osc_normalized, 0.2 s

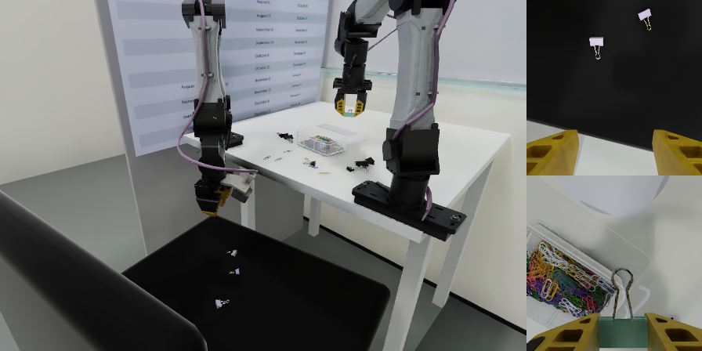R 227 -29 115, 14 7 -99, 47 -88 0, 27. L -163 98 -97, 0 1 -100, -86 -52 0, 49. Camera -556 -500 330, 62 66 -43, 73 -69 0

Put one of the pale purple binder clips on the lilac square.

[0.159, 0.043, -0.038, 0.019, 0.031, -0.159, 1.00, 0.020, -0.006, -0.118, 0.000, 0.000, 0.000, -0.01]
